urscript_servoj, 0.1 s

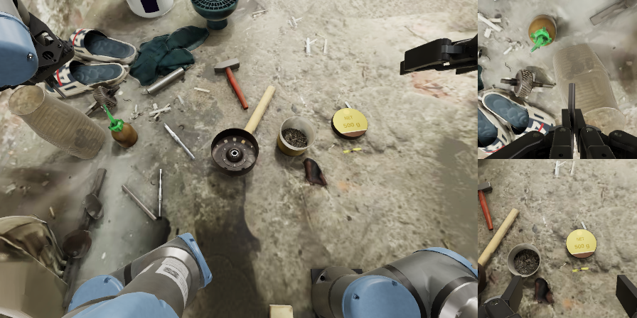R joints -71 -54 -111 -76 83 15, 375 -309 417, 49 3 -87, 3 -100 -2, 87. L joints -61 -77 -108 -70 100 153, 442 408 309, 13 27 -95, -83 55 4, 6. Camera 77 2 745, 39 0 -92, 0 -100 0
servoj([-1.2448, -0.9370, -1.9459, -1.3279, 1.4418, 0.2557]) # right
rq_move(1) # right
servoj([-1.0711, -1.3426, -1.8886, -1.2296, 1.7449, 2.6756]) # left
rq_move(237) # left

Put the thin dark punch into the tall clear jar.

servoj([-0.9351, -1.3520, -1.9247, -1.0835, 1.7243, 2.7658]) # left
rq_move(255) # left
